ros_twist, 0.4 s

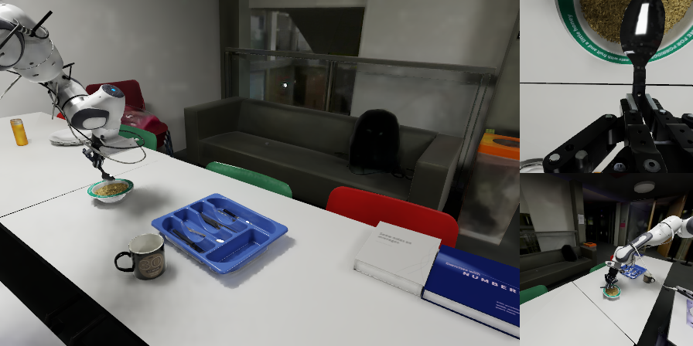R 595 307 129, -2 50 -87, -100 -2 1, 12. Camera -8 -841 624, 76 51 -41, 57 -82 2

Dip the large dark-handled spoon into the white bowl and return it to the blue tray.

twist: {linear: {x: -0.002, y: -0.003, z: -0.047}, angular: {x: 0.00, y: 0.00, z: 0.00}}
gripper: {position: 0.000}
